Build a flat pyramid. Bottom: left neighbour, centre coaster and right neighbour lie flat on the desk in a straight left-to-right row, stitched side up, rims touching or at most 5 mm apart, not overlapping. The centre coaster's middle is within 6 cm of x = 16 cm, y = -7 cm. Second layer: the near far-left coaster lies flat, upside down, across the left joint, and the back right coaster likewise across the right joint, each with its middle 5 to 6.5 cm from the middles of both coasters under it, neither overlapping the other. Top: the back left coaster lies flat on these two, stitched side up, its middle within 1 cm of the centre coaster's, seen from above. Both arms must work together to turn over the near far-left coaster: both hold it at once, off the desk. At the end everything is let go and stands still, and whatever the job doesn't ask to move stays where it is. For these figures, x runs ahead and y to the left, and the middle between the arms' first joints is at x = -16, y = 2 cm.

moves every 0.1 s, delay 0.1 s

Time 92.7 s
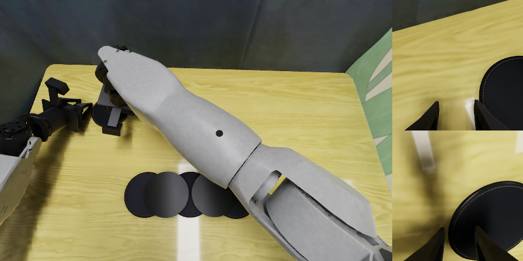C566 R444635324475597503404475509032e537577249 L415635334525558578593508464037e394597183

R501504496 L513502496
R500502496e504496504 L513501497
R499499496e505496505 L512502496
R500496496499499501500 L511503496
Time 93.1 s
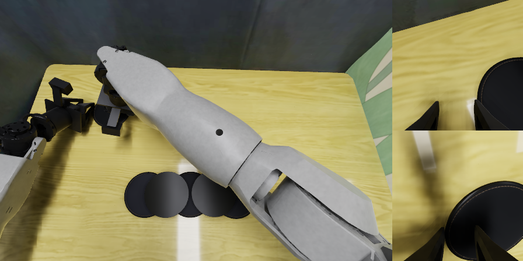C566 R444635324476597503403476509032e538577249 L416635334523558578593510465037e395598183

R499491497 L510503496
R497486497499499502500 L509502496
R494481498500499503500 L507502497
R493479500500500504500 L505503497
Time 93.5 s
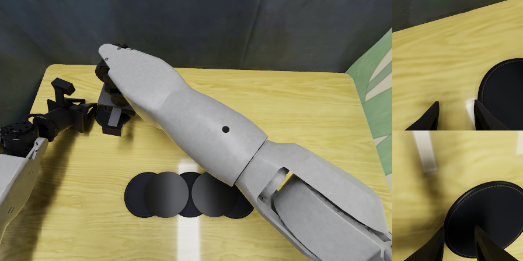C566 R445633323475597502404475509032e540576250 L418635334524558578593509464037e396598183

R491479499500500503500 L503502498
R492479500500500502500
R490479501501500503500
R487479502501499504500e498494508
